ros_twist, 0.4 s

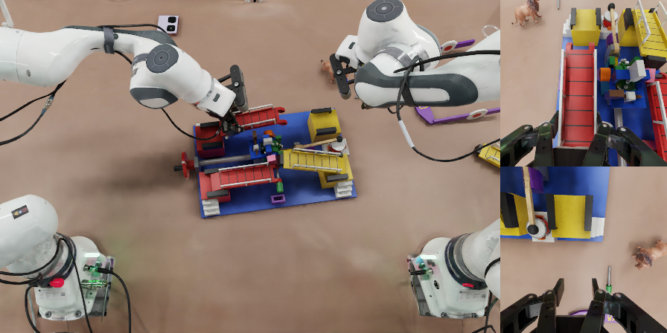R 451 -306 155, 3 -18 -98, 98 21 -1, 45. L 387 58 128, 6 -42 -91, -99 -15 0, 52. Camera -94 15 1027, 35 1 -94, 1 -100 -1

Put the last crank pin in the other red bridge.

right_twist: {linear: {x: 0.086, y: -0.076, z: -0.026}, angular: {x: 0.03, y: 0.03, z: 0.04}}
right_gripper: {position: 0.040}
left_twist: {linear: {x: -0.007, y: 0.008, z: -0.011}, angular: {x: 0.00, y: 0.00, z: 0.00}}
left_gripper: {position: 0.012}
